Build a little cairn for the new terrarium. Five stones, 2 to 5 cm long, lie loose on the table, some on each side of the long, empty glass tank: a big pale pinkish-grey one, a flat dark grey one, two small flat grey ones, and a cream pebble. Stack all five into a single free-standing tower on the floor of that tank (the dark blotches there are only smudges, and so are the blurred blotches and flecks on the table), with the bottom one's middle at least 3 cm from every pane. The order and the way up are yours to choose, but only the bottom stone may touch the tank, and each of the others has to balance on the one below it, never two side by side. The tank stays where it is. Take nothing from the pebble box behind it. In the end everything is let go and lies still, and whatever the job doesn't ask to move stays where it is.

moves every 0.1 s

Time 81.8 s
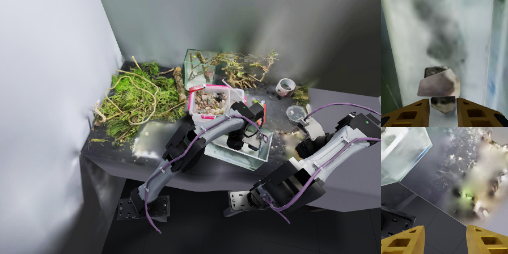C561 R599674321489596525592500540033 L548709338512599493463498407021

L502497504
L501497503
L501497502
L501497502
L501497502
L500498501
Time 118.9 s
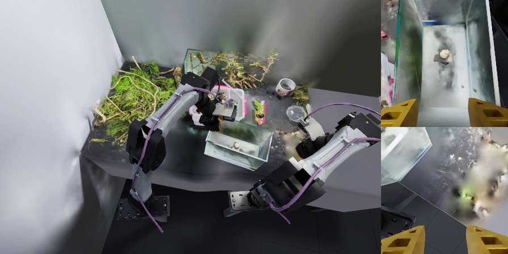C561 R599674321489596525592500540032 L529675346558579479465501406041

hold
L500503501
L500503501
L500503501
L500502501
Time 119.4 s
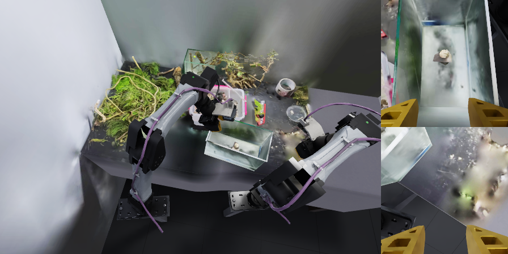C561 R599674321489596525592500540032 L528675346558578479465501406041

L500502501
L500502501
L500502501
L500502501
L500502501
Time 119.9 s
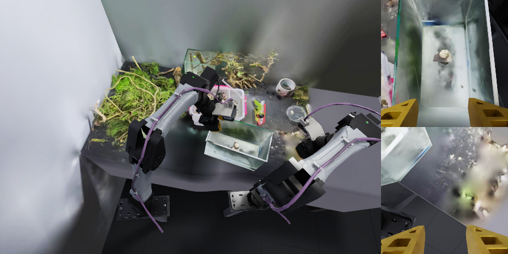C561 R599674321489596525592500540032 L528675346558578479465501406041

L500502501
L500502501
L500502501
L500502501
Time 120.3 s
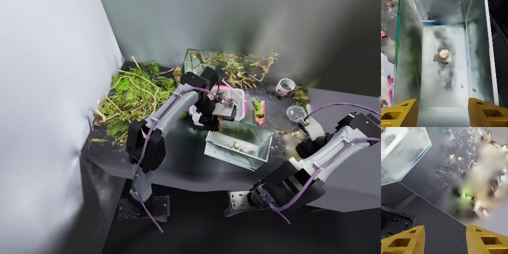C561 R599674321489596525592500540032 L528675346558578479465501406041

L500502501
L500502501
L500502501
hold
L500502501
done
